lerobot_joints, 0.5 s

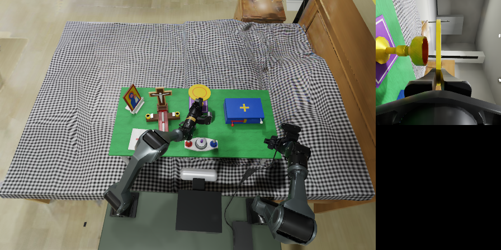R joints -20 67 -41 3 39 -5, 268 -381 459, 51 -15 -85, 28 96 0, 66. L joints -39 138 -79 -28 -49 107, 520 -27 398, 94 -31 -11, 10 -4 99, 6. Camera -138 21 1347, 47 1 -88, 5 -100 2
{"right_j1.pos": -19.5, "right_j2.pos": 66.8, "right_j3.pos": -41.0, "right_j4.pos": 3.4, "right_j5.pos": 39.2, "right_j6.pos": -5.5, "right_grip.pos": 76, "left_j1.pos": -39.0, "left_j2.pos": 137.9, "left_j3.pos": -78.9, "left_j4.pos": -28.1, "left_j5.pos": -49.1, "left_j6.pos": 106.8, "left_grip.pos": 7}

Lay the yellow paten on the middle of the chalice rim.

{"right_j1.pos": -19.5, "right_j2.pos": 66.8, "right_j3.pos": -41.0, "right_j4.pos": 3.4, "right_j5.pos": 39.2, "right_j6.pos": -5.5, "right_grip.pos": 77, "left_j1.pos": -38.6, "left_j2.pos": 140.8, "left_j3.pos": -81.9, "left_j4.pos": -27.7, "left_j5.pos": -48.9, "left_j6.pos": 106.7, "left_grip.pos": 0}
